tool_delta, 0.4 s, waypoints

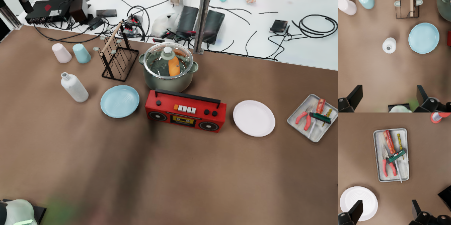R 612 475 349, -5 100 -3, 62 1 -79, 82. L -425 303 495, -4 99 -12, 95 0 -30, 88. Camera 766, -1 88 48, 100 1 0

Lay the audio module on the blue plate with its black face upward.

R538501571504498548486
